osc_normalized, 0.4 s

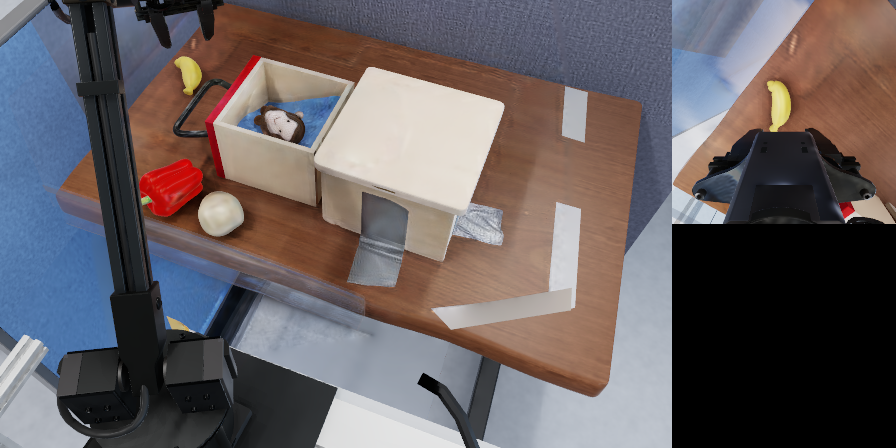R 380 239 85, -1 0 -100, 70 -72 -1, 42. Camera -81 -176 520, 53 25 -81, 43 -90 0

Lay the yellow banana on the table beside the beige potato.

[0.010, 0.017, -0.126, 0.004, -0.004, -0.022, -0.52]
